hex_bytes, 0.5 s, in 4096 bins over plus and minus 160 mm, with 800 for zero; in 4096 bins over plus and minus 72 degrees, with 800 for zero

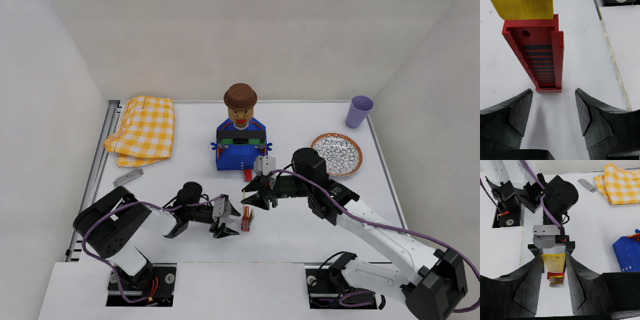R 1 691 317, -97 24 6, 6 1 100, 30. L -26 891 308, 96 29 -7, -7 0 -100, 62. Camera 935, -2 85 53, 100 2 0

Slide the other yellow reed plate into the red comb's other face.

7D77DC7F380B8017FAFFF8037FB8A17FF8057FF595
